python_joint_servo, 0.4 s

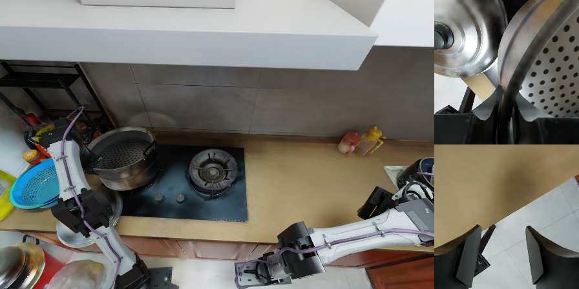R joints -84 88 106 -78 -31 -36, 101 -536 300, 56 -39 -73, -61 -79 -5, 58. L joints 29 121 135 -87 -6 -26, 364 432 217, 20 23 -95, 82 -57 4, 11. Camera -75 -40 873, 65 -4 -76, -6 -100 1
right.servo_j([-1.473, 1.528, 1.851, -1.355, -0.541, -0.635])
right.gripper.move(0.058)
left.servo_j([0.498, 2.104, 2.349, -1.525, -0.102, -0.454])
left.gripper.move(0.011)

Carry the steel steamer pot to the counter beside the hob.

right.gripper.move(0.057)
left.servo_j([0.497, 2.051, 2.371, -1.453, -0.001, -0.491])
left.gripper.move(0.000)
